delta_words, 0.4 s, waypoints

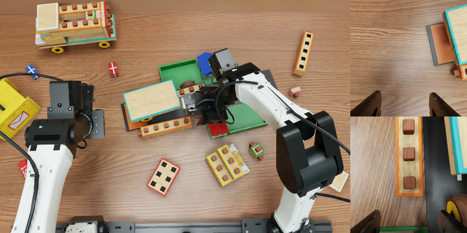R 73 832 303, -46 88 -10, -22 -1 98, 55. L -216 730 250, -1 91 42, 100 -1 3, 46. Camera 899, 0 94 34, 100 0 0

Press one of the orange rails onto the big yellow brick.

R left 7 down 3 near 1 tipnear 1 ccw 1 tipleft 1 open 1 L right 0 tipaway 0 open 1
